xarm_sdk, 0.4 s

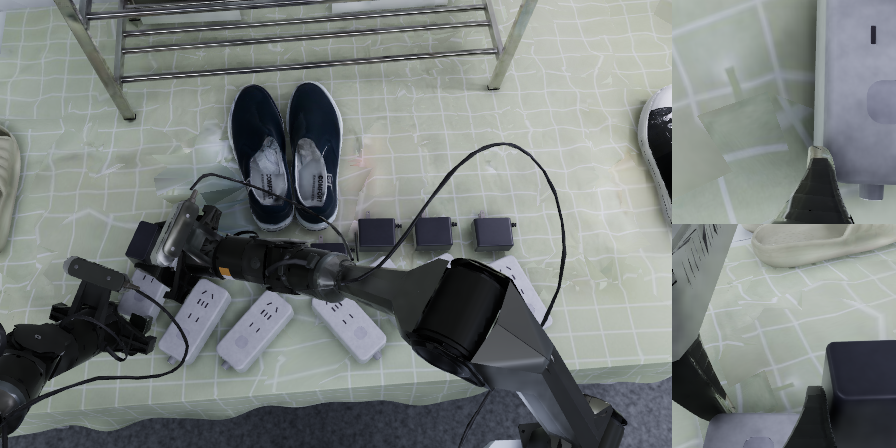R 303 230 85, 33 86 -39, 93 -37 -1, 56. L 221 277 34, 43 -18 -88, -40 -92 0, 50. Camera -3 -6 854, 39 -2 -92, -7 -100 0
right.set_servo_cartesian([302.8, 230.2, 84.8, -178.5, -67.0, 67.2])
right.set_gripper_position(471)
left.set_servo_cartesian([220.7, 277.5, 33.6, -179.8, -27.8, -23.5])
left.set_gripper_position(421)

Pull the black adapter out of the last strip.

right.set_servo_cartesian([302.5, 228.9, 85.2, -178.3, -66.7, 66.8])
right.set_gripper_position(155)
left.set_servo_cartesian([220.7, 277.2, 33.7, -179.8, -27.8, -23.6])
left.set_gripper_position(366)
